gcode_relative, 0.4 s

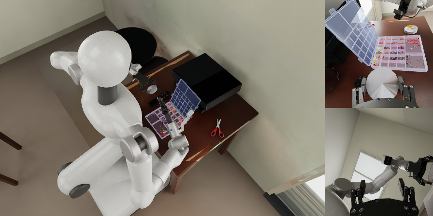R 274 11 217, 17 89 42, 39 33 -86, 70. L 320 177 109, 24 -89 -39, -97 -20 -14, 66. Camera -122 -534 1284, 30 41 -86, 80 -60 0

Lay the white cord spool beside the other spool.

T1 G91 G1 X0.0 Y0.0 Z0.0 A0.0 B0.0 C0.0 S70.6
T2 G91 G1 X-11.4 Y-31.3 Z38.5 A-14.4 B-7.4 C0.8 S50.9
